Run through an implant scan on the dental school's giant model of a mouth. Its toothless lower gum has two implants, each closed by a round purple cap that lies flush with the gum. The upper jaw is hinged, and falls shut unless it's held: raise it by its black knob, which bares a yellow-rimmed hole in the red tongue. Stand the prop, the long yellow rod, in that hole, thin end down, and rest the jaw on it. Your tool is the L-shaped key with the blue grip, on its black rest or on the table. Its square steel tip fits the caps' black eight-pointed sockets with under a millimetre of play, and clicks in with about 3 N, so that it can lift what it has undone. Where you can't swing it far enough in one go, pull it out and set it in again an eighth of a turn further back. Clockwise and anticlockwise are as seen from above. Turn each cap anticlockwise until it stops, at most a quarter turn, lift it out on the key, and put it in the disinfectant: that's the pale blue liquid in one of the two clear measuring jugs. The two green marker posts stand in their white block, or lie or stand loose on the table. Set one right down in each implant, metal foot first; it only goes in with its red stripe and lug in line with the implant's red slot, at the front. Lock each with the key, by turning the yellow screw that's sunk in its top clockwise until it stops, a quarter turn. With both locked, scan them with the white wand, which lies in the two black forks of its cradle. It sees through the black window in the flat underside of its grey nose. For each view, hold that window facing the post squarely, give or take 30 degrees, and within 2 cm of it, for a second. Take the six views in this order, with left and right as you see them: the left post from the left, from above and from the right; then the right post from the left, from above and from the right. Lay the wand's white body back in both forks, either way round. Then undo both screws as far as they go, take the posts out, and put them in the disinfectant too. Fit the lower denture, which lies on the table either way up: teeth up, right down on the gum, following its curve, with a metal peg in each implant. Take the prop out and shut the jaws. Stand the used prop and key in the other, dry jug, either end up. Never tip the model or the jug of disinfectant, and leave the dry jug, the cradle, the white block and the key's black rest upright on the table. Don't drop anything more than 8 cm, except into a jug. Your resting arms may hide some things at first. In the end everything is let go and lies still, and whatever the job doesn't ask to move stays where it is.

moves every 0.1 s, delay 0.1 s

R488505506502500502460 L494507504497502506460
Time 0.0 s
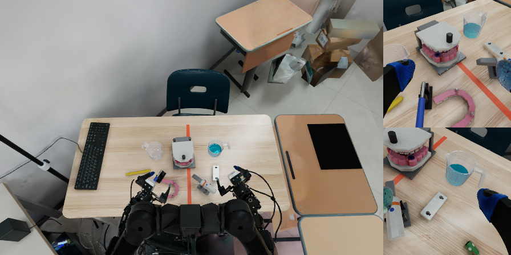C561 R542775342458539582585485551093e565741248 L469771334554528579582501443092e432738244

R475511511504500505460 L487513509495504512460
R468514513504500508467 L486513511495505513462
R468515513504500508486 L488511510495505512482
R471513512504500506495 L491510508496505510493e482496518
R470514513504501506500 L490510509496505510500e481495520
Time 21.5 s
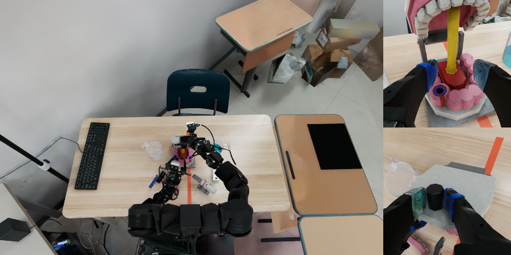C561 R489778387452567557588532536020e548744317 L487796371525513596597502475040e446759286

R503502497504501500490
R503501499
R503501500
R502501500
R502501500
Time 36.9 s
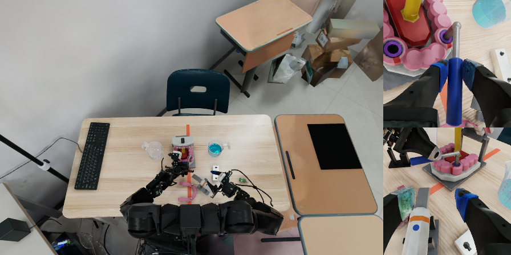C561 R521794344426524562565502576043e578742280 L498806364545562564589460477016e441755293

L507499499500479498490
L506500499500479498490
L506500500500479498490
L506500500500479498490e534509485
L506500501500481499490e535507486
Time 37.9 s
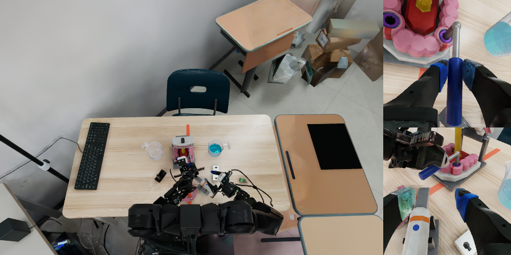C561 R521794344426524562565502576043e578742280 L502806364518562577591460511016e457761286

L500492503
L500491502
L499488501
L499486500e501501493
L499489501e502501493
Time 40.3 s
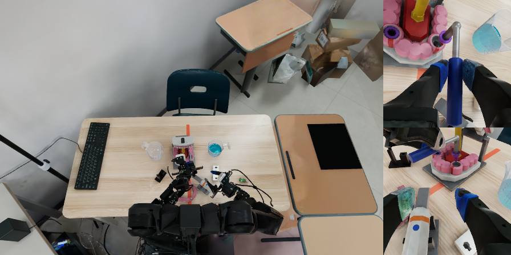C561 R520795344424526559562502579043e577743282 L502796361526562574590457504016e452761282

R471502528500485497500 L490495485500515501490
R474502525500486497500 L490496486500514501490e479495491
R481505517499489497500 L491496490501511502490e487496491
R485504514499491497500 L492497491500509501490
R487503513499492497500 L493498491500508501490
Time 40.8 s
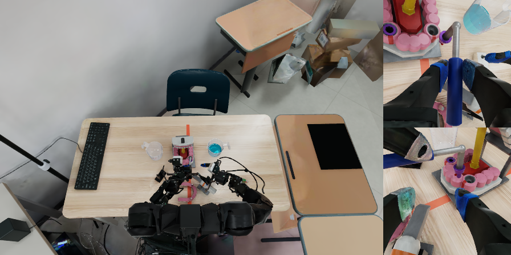C561 R509796353414530542544501590043e571746293 L499794356540561568589458485016e444759279

R488502512499493498500 L494498492500507501490
R490502510499495499500 L496499493499507501490
R492502507500496499500 L496499495500506501490
R495500504e498495513 L495498495500506501490
R498499502e502494510 L495498494500506501490
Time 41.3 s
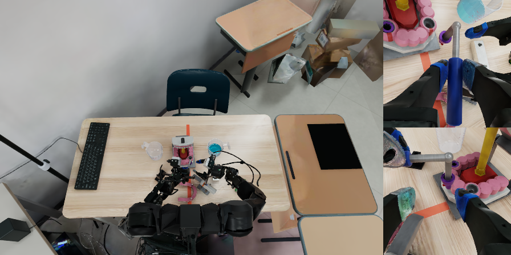C561 R503798357411532532535502594043e566747300 L498792352549561562587458474016e438756278

L495498494500506501490
R503499502 L495499493500507501490
R501499502 L495499494500506501490
R501498503 L496501497500503501490
R501499502 L498501499
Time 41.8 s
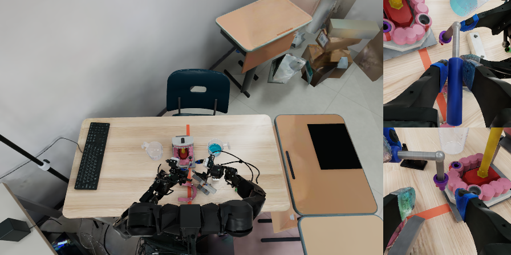C561 R503798357411532532534501594043e566746302 L496791350554561558584459465016e434755278

L498502499
L498502499
L498502499
L499501500
hold
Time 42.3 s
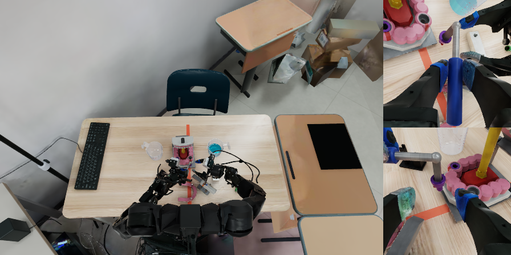C561 R503798357411532532534501594043e566746303 L496791349554561558584459465016e434754278

hold
R495502503
R491504505
R488503505
R491502502
R493502501
R492502502
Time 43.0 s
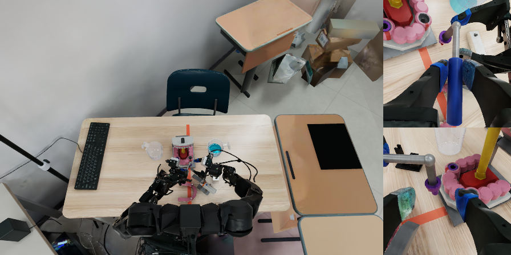C561 R501799359412533533535501593043e563747304 L496791349554561557584459465016e434754278

R490501502
R490501503
R491502502
R493501501
R496500500
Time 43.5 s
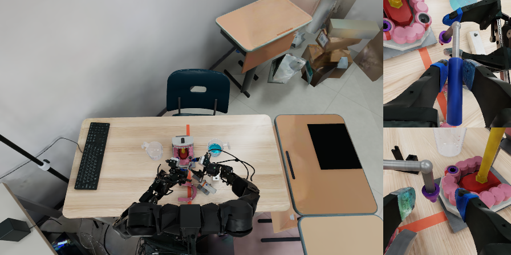C561 R498800360411533533535501594043e561748305 L496791349554561557584459465016e434754278

R497500500500499499460
R497500499500499499460
R497499499500499500470
R500500501501500500482
R500500501500501500482
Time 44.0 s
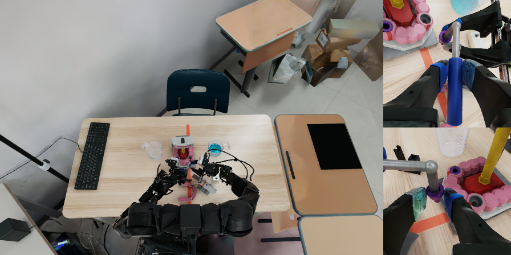C561 R497800360411533532534501594018e560748306 L496792350554562558584459466016e434754278

R500500501500501500482
hold
hold
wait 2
R500501500 L500497499
L500494500
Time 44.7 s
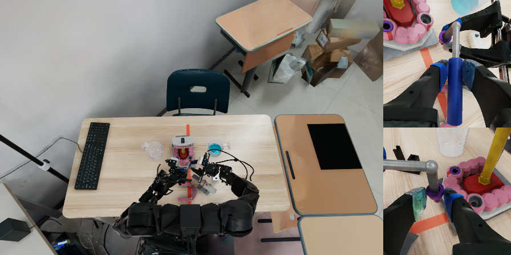C561 R497800360411533532534501594018e560748306 L496791350553562558585459466016e434754278

R500503500 L500492500
R501505500 L501491500
R502506500 L502489500
R504507500 L503491500
R500502497 L500496502
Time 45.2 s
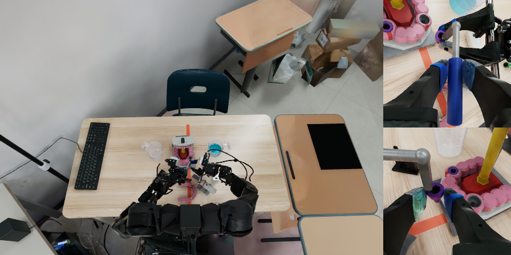C561 R498801361412533534536501593018e559748306 L496789349554562557584458466016e433754278

R498500497 L499498503
R497499497 L499498503
R497499497 L499498503
R498499498 L499498502
L499499502
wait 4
R509497497
R519494494499501500490
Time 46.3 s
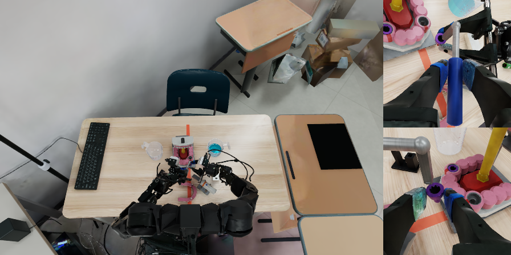C561 R498801360412533533535501594018e560748306 L496788349554562557584459465016e433754278

R526494500498504498490
R525496505496506496490
R523493515496508495490
R526492522496510493490
R529492525495512492490
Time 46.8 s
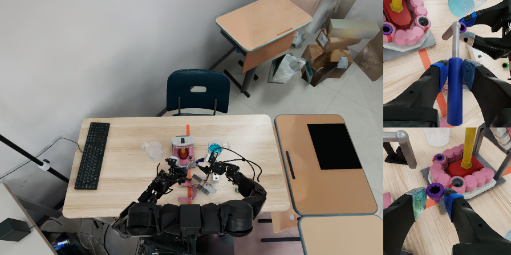C561 R510799364418542539545503589018e568744304 L496788349554562557584459465016e433754278

R530490526495513492490
R524493520496510494490e510488505
R523494520496509494490e508488507
R527495521495510492490
R525495519496510493490
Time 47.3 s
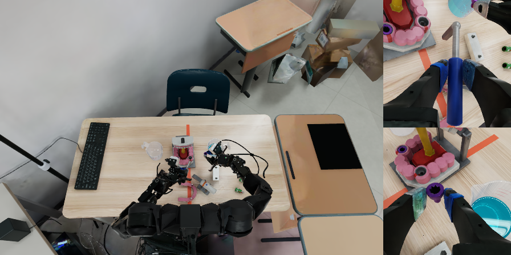C561 R522795375432555549560504580018e571740305 L496788349554562557584459465016e433754278

R525494520496511494490
R526494522495512493490
R522494519496510494490
R520495517497508495490
R519498514496507496490
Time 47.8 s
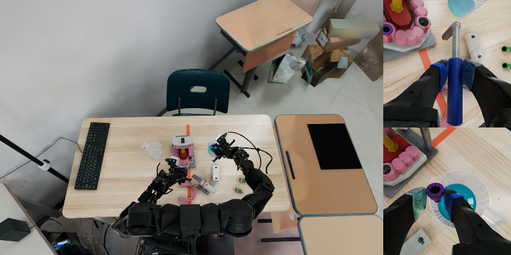C561 R532793384447565554572501569018e572737308 L496788349554562557584459465016e433754278

R514498511498506497490
R507503509498504498490
R505510506498503498490
R504508505499502498490
R502508502
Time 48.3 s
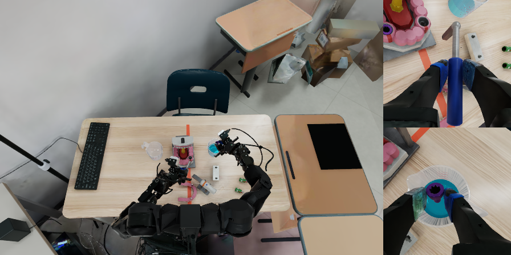C561 R536794389454569556577500564018e569737311 L496788349554562557584459465016e433754278

R500508502
R499508502
R500509501
R500508502
R500508501
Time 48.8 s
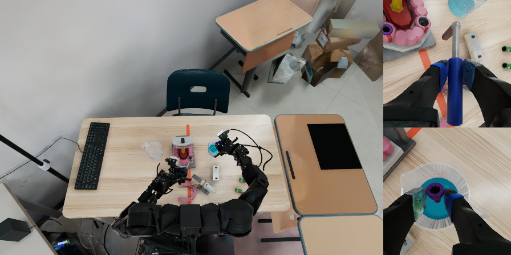C561 R536798389454569556577500564018e567738312 L496788349554562557584459465016e433754278

R500505501
R500503500
hold
hold
hold
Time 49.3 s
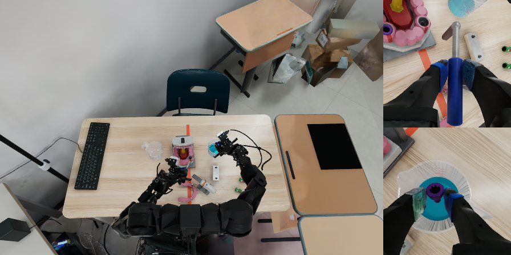C561 R536799390454569556577500564018e565738313 L496788349554562557584459465016e433754278

R500500500499501500517
R500500500500501500517
R500500500500500501515
hold
hold
hold
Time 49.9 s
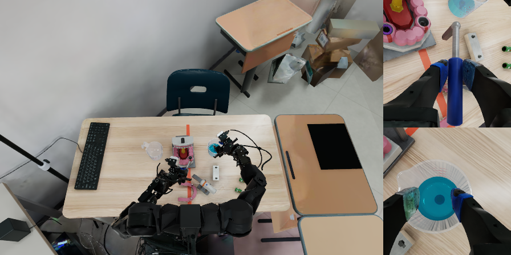C561 R536800390454569555577500564034e566738313 L496788349554562557584459465016e432753279

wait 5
R504491496 L491506507500504501490
R508483491 L481513514499509501490
R509480488501501500511 L471518522499510502490
R504486485502500501511 L470518524500511502490
R499491488502498501506 L478513518500509501490
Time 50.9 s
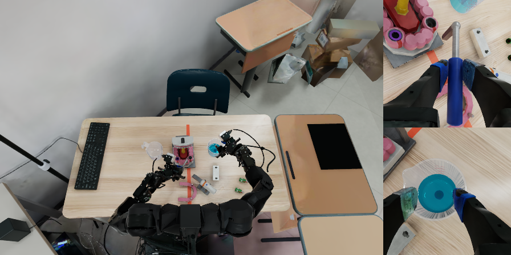C561 R538793386454568556577500563044e572736308 L489793355563561548577458452016e430751284

R497495486503498503500 L478515518500510501490
R495496483505498504500 L478517519499514500490
R497501484503499503500 L481515516499508502490
R493501480505498504500 L485510514500505501490
R489500473508497507500 L490510510500509500490
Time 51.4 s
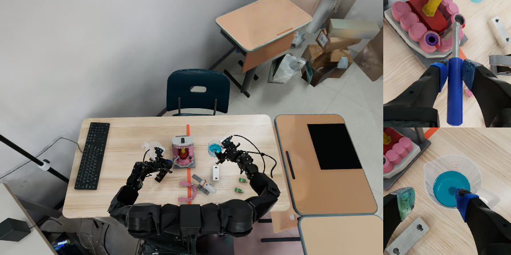C561 R535791379447560560575501566044e577736301 L479799362570562537568459440016e430749293

R490504471505496505500 L487510512499506501490
R490505471505496505500 L494506508500498500490
R488502470508496507500 L502504501500492500490
R487505463507496507500 L505506496500490500490e494501490
R492505475504498504500 L503506493499495500490e494498494
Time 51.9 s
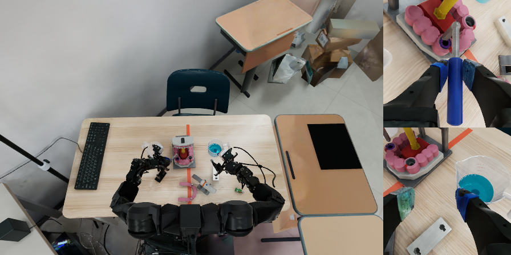C561 R529793364437545562571502571044e580737293 L476801367568561541571460442016e431748297

R491502478505498505500 L500505494
R490500476507497506500 L501503497
R489504472505496506500 L500502498
R492505476504497504500 L500503498
R496501488503499502500 L500503498
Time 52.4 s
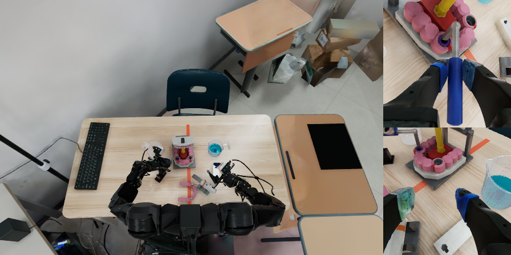C561 R525793353430533563567502574044e581738288 L476802365567562540572460443016e430748296

R495502488502499502500 L500502498
R495501489503499502500
R494503487502498502500 L500501498
R496502489502498502500 L501501499e496495503
R498502491 Le495495503
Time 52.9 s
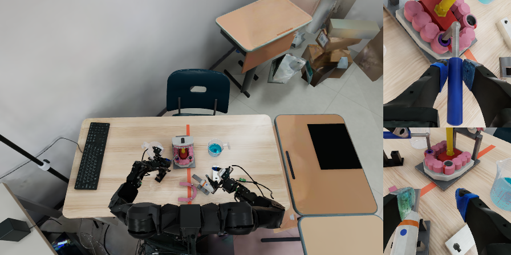C561 R523793348427527563566502575044e581739285 L476803364567562540572458444016e429748296

R497503491501499501500
R496502491502499502500e497505493 L498497503
R497502491e497505493 L499498502
R499502495 L499500501
hold
